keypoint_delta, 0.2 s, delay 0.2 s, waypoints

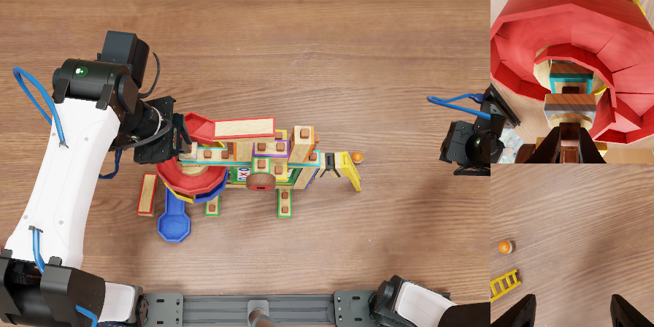R 394 690 249, 9 95 28, 95 0 -31, 49. L -94 674 248, 46 89 0, 1 0 100, 12. Camera 910, 2 95 31, 100 -2 0

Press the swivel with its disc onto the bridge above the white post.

R500500500494500501503501498 L500501499500500488501500512
